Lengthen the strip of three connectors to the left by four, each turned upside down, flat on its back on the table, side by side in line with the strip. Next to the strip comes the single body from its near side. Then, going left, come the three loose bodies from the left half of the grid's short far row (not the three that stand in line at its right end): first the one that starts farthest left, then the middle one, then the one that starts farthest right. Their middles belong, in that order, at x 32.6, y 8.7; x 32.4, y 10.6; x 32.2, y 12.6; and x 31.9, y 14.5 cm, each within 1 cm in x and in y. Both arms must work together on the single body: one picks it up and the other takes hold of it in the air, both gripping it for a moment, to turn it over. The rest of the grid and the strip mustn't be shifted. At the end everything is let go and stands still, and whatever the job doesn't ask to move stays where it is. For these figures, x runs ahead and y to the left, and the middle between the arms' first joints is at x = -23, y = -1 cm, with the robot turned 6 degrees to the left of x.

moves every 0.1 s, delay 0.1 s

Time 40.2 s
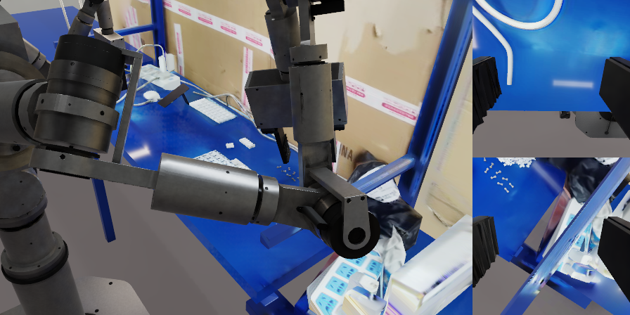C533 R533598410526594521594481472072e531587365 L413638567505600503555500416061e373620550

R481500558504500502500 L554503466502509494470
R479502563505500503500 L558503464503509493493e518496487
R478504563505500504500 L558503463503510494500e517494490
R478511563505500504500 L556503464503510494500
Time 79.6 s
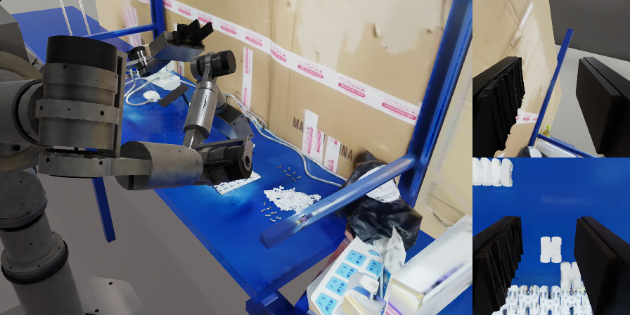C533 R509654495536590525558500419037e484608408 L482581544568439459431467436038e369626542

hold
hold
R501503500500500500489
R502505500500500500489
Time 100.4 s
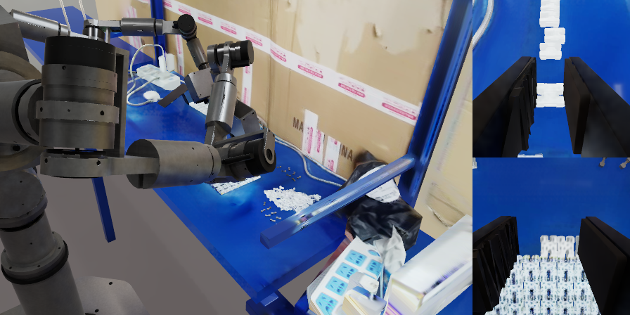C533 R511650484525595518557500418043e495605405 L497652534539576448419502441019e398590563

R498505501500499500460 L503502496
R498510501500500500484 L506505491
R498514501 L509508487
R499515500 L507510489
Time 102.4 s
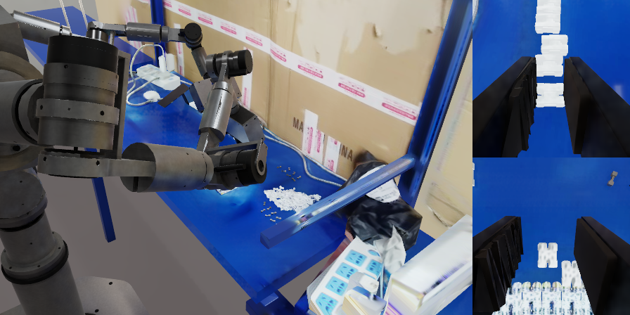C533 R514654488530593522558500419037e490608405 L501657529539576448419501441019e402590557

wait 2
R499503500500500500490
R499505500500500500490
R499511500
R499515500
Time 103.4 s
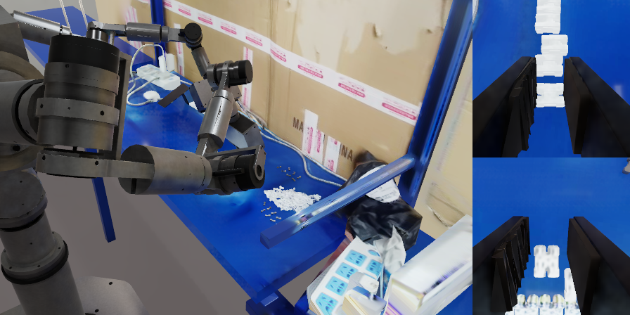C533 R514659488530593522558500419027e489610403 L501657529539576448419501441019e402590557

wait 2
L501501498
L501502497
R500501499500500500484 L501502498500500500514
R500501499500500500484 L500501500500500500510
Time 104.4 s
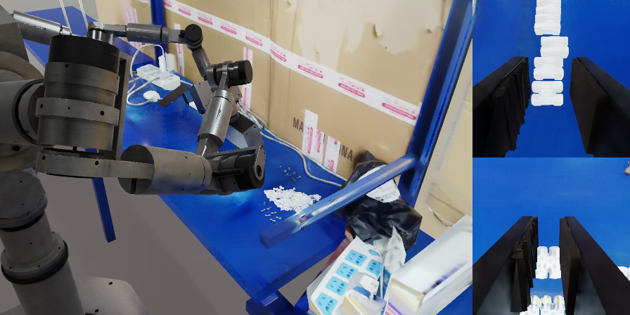C533 R514659488530593522558500419015e489610403 L501658528539576448419501441029e402591557

hold
R500499500 L500496500
R500497499 L500491500
R498490503502501502500 L499480501495498497500
R495484507504501504500 L497470503491497495500
R488484517509501510500 L493464508484496491500
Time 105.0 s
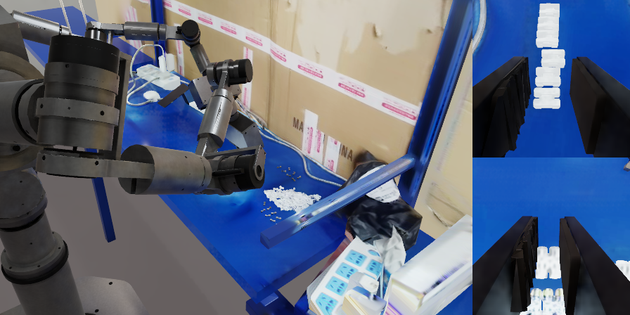C533 R513657489528593524558504419015e489610403 L501650528543571444420501439029e397593561

R482486526513502515500 L491459510478495487500
R477481535518503521500 L489454513473493485509
R473475541521504526500 L490446512470492483509
R475464541522504527500 L492443510469491483500
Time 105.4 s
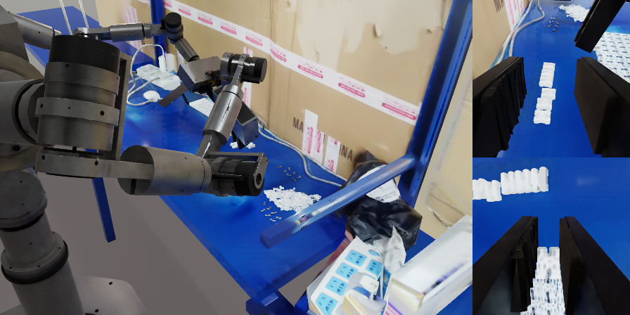C533 R504647504502588548548541423015e489609404 L497630532560534428425493434037e384601566

R478454540523504527500 L494442508469491483500e476533485
R485443537523504528500 L495441504470492482500e484533475
R490436533523503528500 L496440502469492482500
R498427528523504527500 L497443499469492482500
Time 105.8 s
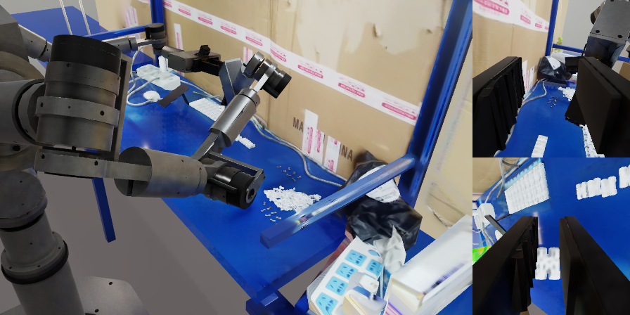C533 R497624520474560575519580443015e487608405 L495604535572483432430480431037e376614559

R504422523523504527500 L498445496470493482500
R511426515521503524500e507492504 L498456495475494486500
R514434509518503521500e509493502 L498465495479495488500
R513454504512502514500 L499478497486497492500
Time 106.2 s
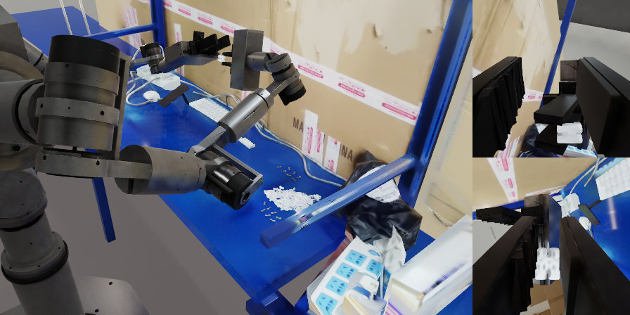C533 R500592527463522590485594471015e487605408 L494585533569445453431470434037e376622545

R510470501508501509500 L500487498492498496500
R505485500504501505500 L500494500496499498500
R501496500
hold
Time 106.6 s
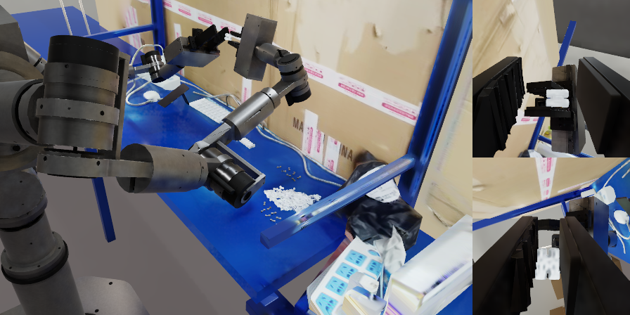C533 R502585528463512592477595478015e489604408 L494581533568439459431467435037e377624539

Re506499498
Re506499498
hold
hold
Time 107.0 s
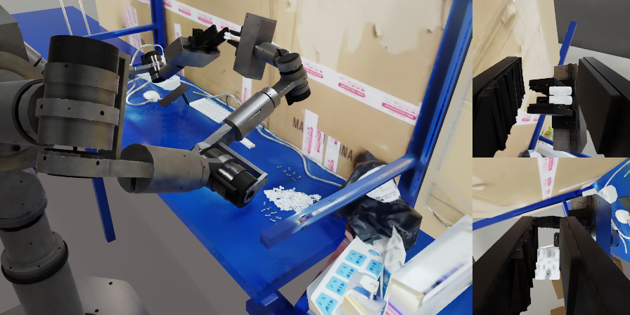C533 R502584528463512592476595478015e489604408 L494581533568439459431467435037e377624539

hold
L500499497
L500498494501501500500
L503497489501501500495
L506497486501501500495
L507498487
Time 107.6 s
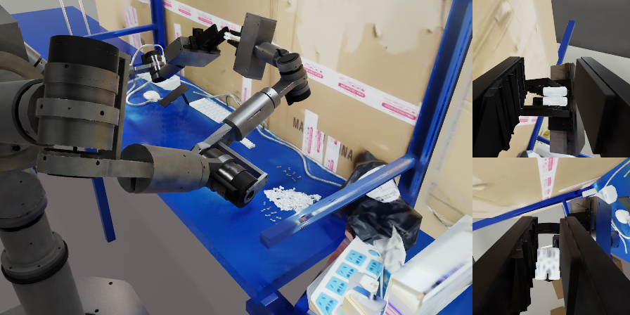C533 R502584528463512592476595478015e489604408 L495580529567439457430468436033e378623538

L508499490
L506500493e502497504
L503500496e500497507
hold
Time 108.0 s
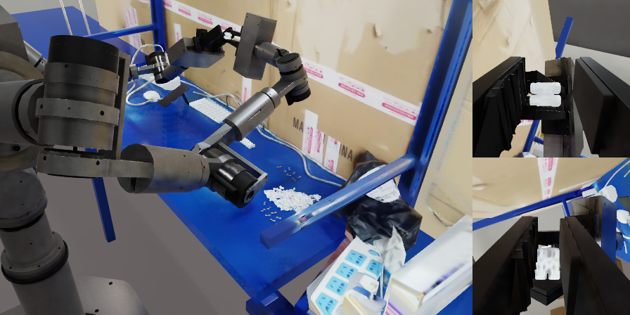C533 R502584528463512592476595478015e489604408 L497579525567439457430468436033e379623538

hold
hold
hold
L502501501
L503503502
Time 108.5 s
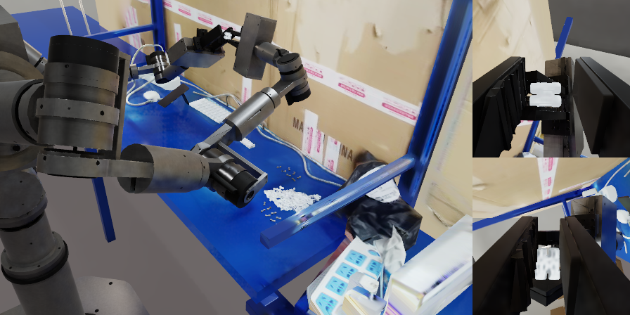C533 R502584528463512592476595478015e489604408 L498581526567440457430468436033e379622539

L501501501500500500481
L500500500500500500481
L500500500499500500494
hold
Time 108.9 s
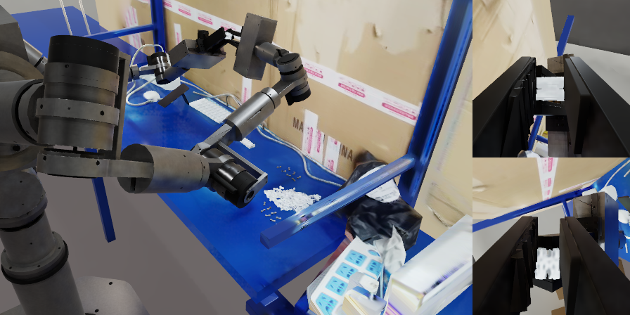C533 R502584528463512592476595478015e489604408 L498581526567440457430469435019e380622539

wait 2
L500500500500500500506
hold
R501500500500500500516
R500500500500500500516
R500500500499500500505
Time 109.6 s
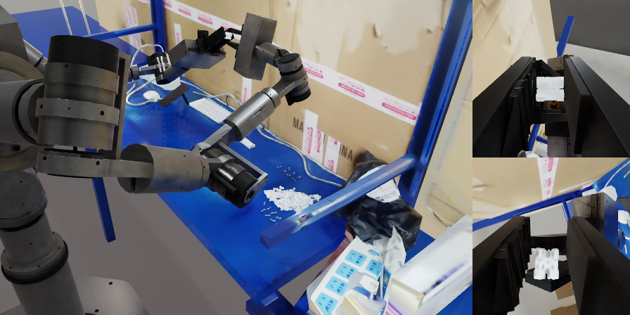C533 R502584528463512592476595478031e489604408 L498581526567440457430469435019e380622539

hold
hold
hold
R503500497 L499500502
R505500494 L498500503
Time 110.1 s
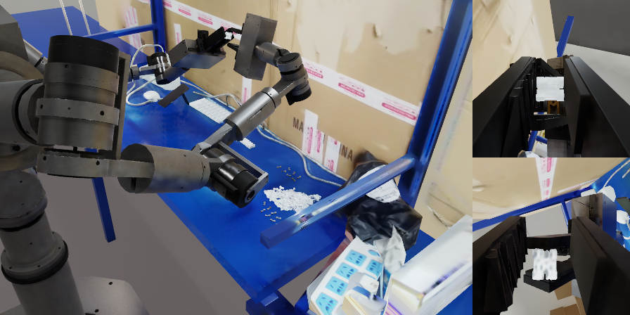C533 R503585527463513592477595477031e490604407 L498581526567440457430469435019e379622540

R510497491 L497507504504501503500
R515495488 L496514505509502506500e490495525
R515491491e515497494 L498527506517504509500e489489537
R512489496e515494497 L499538504523506513500
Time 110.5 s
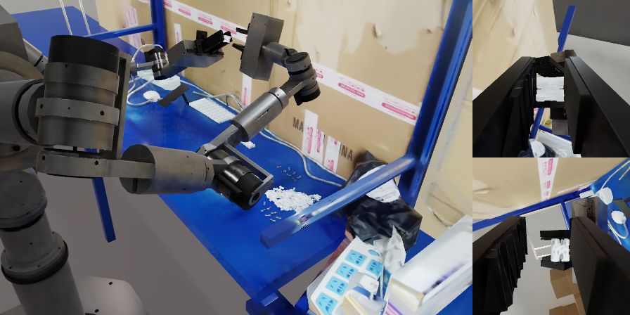C533 R508582523463513592476595478031e493604406 L497587528570451448431472434019e377619548

R509490499 L500547505527506516500
R507490500 L500554505530507517500
R505493499 L499557507531507517500
R503497500 L498558508531507517500
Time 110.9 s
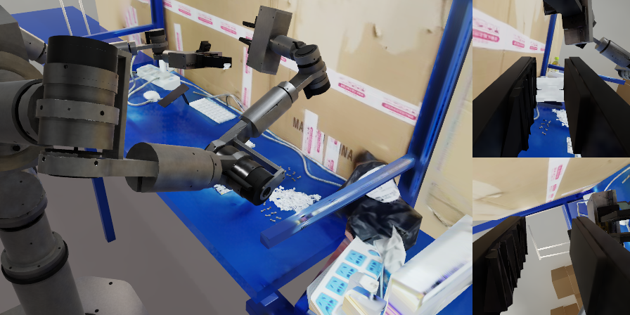C533 R511579523463513592477595477031e497602405 L497609530570496429429484431019e377610563

L497557509531508517500
L497556510531508518500e521475509
L497553512531507517500e524477502
L497550511530507516500
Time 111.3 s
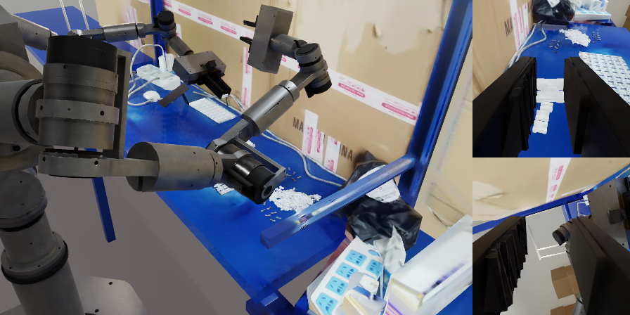C533 R511579523463513592477595477031e497601406 L496634533556546431424496435019e384598569

L497544511525507514500
L498537511521506512500
L499526507514503507500
L500517503508502504500
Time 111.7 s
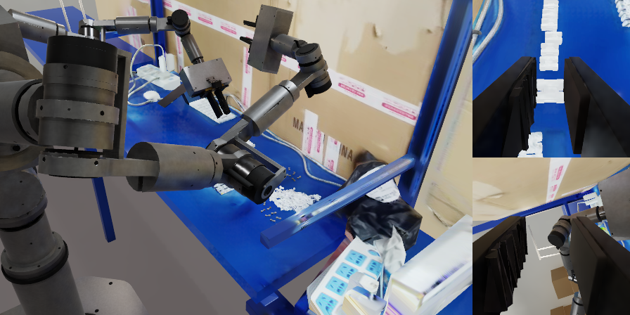C533 R511579523463513592477595477031e497601406 L494651538540575447419502441019e393591567

L499509501503501502500
L500503500
hold
hold
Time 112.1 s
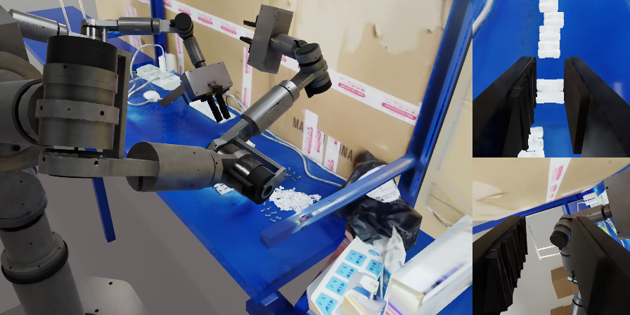C533 R511579523463513592477595477031e497601406 L494652538539576448419502441019e395591566

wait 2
L502500498
L504501496
L507506491
L509509488500499500500
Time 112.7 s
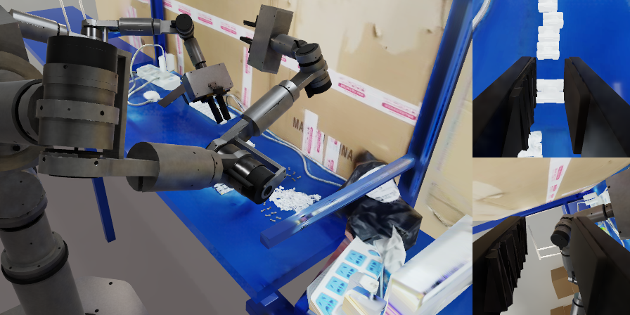C533 R511579523463513592477595477031e497601406 L495654536539576448419501441019e396591564

L507510489
L504511493
L502508497
L501505499
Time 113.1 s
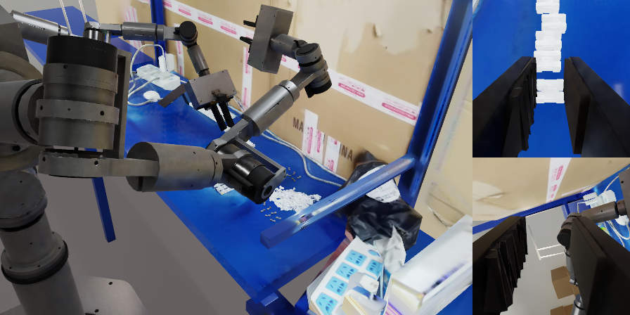C533 R511579523463513592477595477031e497601406 L498658533539576448420501441019e398591561

L501502499
hold
hold
hold
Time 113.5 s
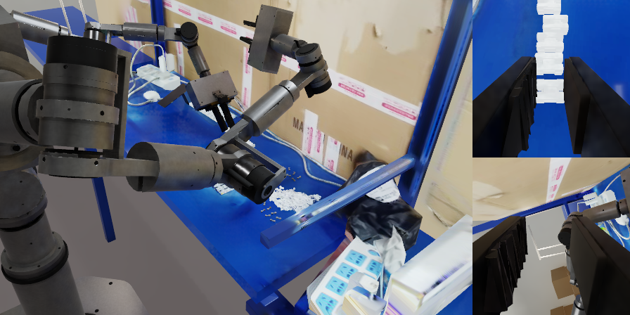C533 R511579523463513592477595477031e497601406 L498658533540576448420501441019e399591560

hold
L500502501
L500503500
L499502500500500500514
L499501500500500500510
hold
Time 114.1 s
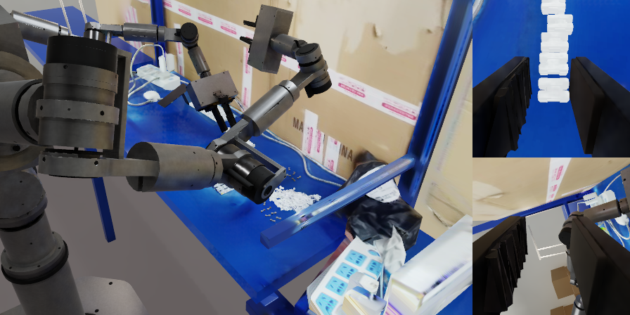C533 R511579523463513592477595477031e497601406 L499658533541575448420502440030e399592560

hold
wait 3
L500496500
L500491500
L500480499
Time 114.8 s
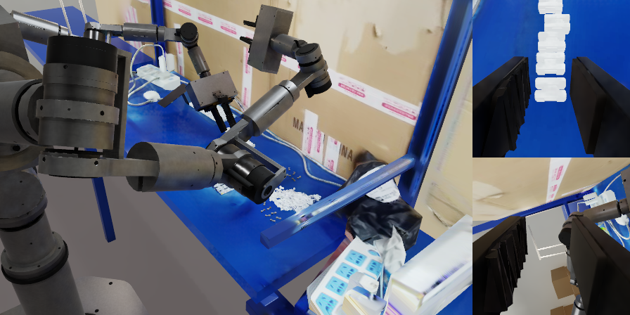C533 R511579523463513592477595477031e497601406 L498657533540576448420502441029e398591561

L500470498
L501466496
L501467495
L501476495
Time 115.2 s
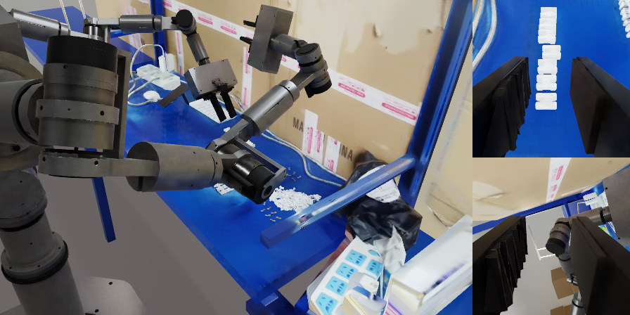C533 R511579523463513592477595477031e497601406 L498644531540576448420501440029e397589564

L501485497
L500493499
L500498500
hold
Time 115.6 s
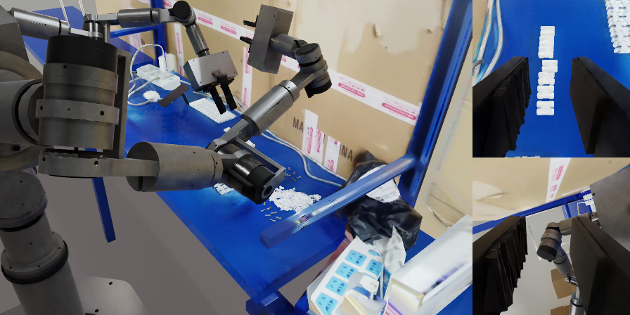C533 R511579523463513592477595477031e497601406 L498640530540576448420502441029e397587566

hold
hold
hold
hold
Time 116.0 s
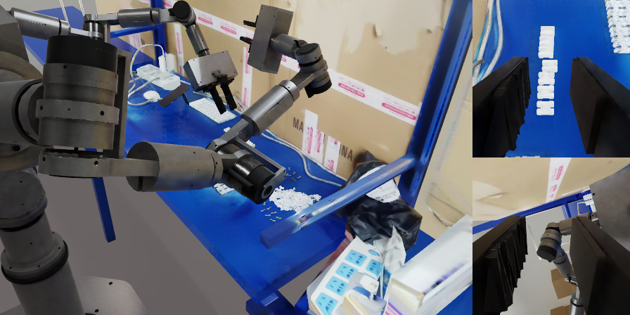C533 R511579523463513592477595477031e497601406 L498640530540576448420502441029e397587566

hold
hold
hold
hold
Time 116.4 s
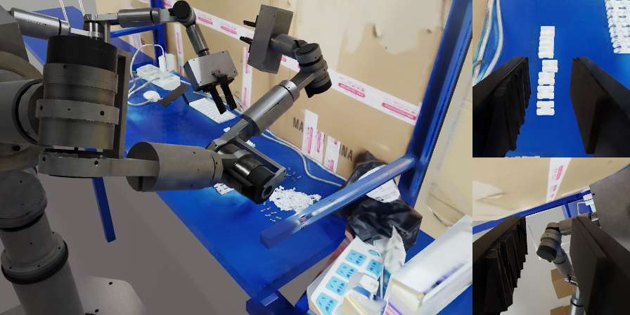C533 R511579523463513592477595477031e497601406 L498640530540576448420502441029e397587566

hold
hold
hold
